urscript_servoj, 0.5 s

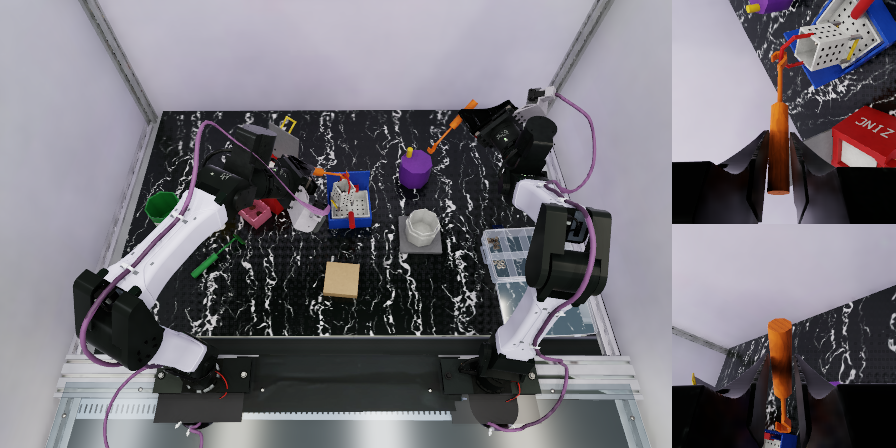R joints -9 104 64 40 -29 48, 531 -280 241, 94 34 0, 23 -64 -73, 16. L joints -27 82 75 -35 24 105, 358 78 249, 41 -68 -61, -40 47 -79, 16. Camera -176 11 952, 51 1 -86, 0 -100 -1
servoj([-0.1597, 1.8197, 1.1255, 0.7024, -0.5051, 0.8407]) # right
rq_move(208) # right
servoj([-0.4786, 1.4392, 1.3150, -0.6162, 0.4216, 1.8304]) # left
rq_move(208) # left

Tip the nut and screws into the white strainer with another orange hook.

rq_move(255) # right
servoj([-0.4314, 1.4046, 1.2577, -0.5353, 0.5037, 1.8891]) # left
rq_move(255) # left
